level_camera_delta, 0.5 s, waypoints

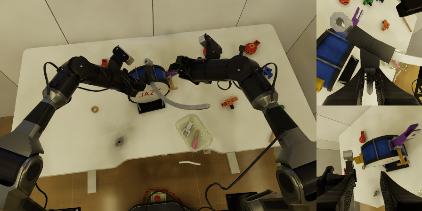R 56 596 400, -65 64 41, 69 72 -3, 41. L -61 640 375, 69 70 20, 56 -33 -76, 15. Camera 868, 0 90 43, 100 1 0

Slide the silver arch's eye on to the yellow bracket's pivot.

R479471498510489507501 L510478504507501494485
